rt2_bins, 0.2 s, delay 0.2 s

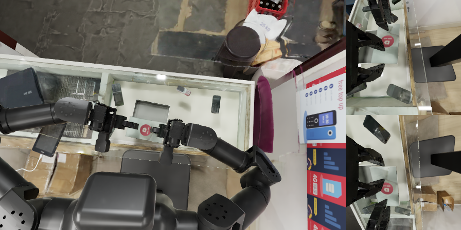R 271 -43 76, 4 29 -96, 10 95 29, 46. L 286 96 75, -1 -29 -96, 9 95 -29, 46. Camera 215 -100 1006, 15 0 -99, 10 -100 1

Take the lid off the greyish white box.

0 120 129 117 128 128 128 135 120 129 117 128 128 128 136
